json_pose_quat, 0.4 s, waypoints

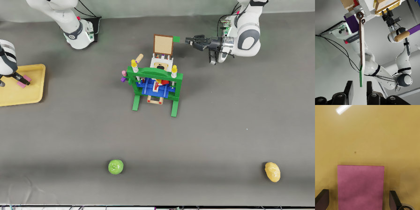R 295 -848 13, -1 -1 -100, -55 -83 1, 80. L 187 167 221, -18 -98 -1, 89 -16 42, 20. Camera 827 39 1061, -32 -4 -95, 0 100 -4
{"right": {"position": [0.295, -0.848, 0.013], "rotation": [0.005, 0.957, -0.288, -0.006], "gripper": 0.080}, "left": {"position": [0.187, 0.167, 0.221], "rotation": [0.559, 0.630, 0.326, -0.430], "gripper": 0.020}}

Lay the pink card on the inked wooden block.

{"right": {"position": [0.298, -0.852, 0.011], "rotation": [0.002, 0.956, -0.293, 0.002], "gripper": 0.081}}
